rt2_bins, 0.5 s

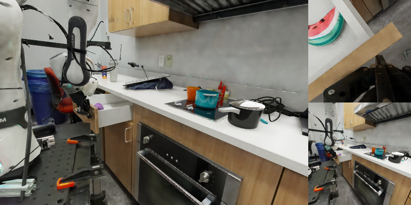R 192 408 -93, 33 18 -92, -27 -92 -28, 0. Camera 214 -458 229, 37 89 -27, 93 -37 6

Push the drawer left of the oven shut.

0 167 142 128 141 111 118 255
